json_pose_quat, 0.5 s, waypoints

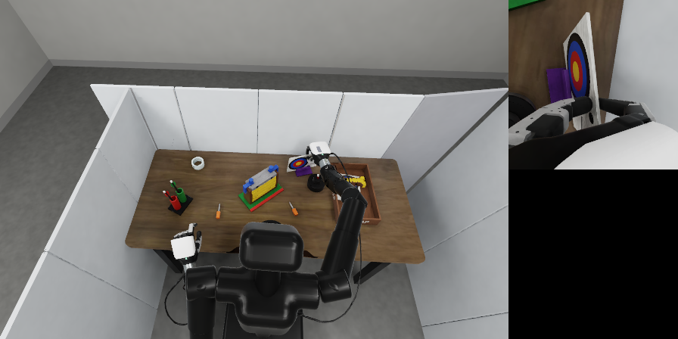R 684 -229 123, 38 34 -86, 89 12 43, 4, tips -5 132 176, -4 153 173, -14 122 115, -33 124 111, -52 127 109. L 263 287 158, 89 -20 -42, 46 25 85, 30, tips 9 118 180, 8 166 177, 17 124 115, 36 124 110, 55 128 108. Camera -186 30 1253, 57 1 -82, 1 -100 -1
{"right": {"position": [0.684, -0.229, 0.123], "rotation": [0.040, 0.613, 0.746, 0.258], "gripper": 0.004, "thumb": [-0.005, 0.132, 0.176], "index": [-0.004, 0.153, 0.173], "middle": [-0.014, 0.122, 0.115], "ring": [-0.033, 0.124, 0.111], "little": [-0.052, 0.127, 0.109]}, "left": {"position": [0.263, 0.287, 0.158], "rotation": [0.474, 0.553, 0.635, 0.258], "gripper": 0.030, "thumb": [0.009, 0.118, 0.180], "index": [0.008, 0.166, 0.177], "middle": [0.017, 0.124, 0.115], "ring": [0.036, 0.124, 0.110], "little": [0.055, 0.128, 0.108]}}

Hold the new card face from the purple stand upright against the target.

{"right": {"position": [0.645, -0.209, 0.211], "rotation": [0.045, 0.512, 0.814, 0.270], "gripper": 0.000}, "left": {"position": [0.248, 0.160, 0.216], "rotation": [0.485, 0.700, 0.318, 0.416], "gripper": 0.036, "index": [0.008, 0.166, 0.176]}}
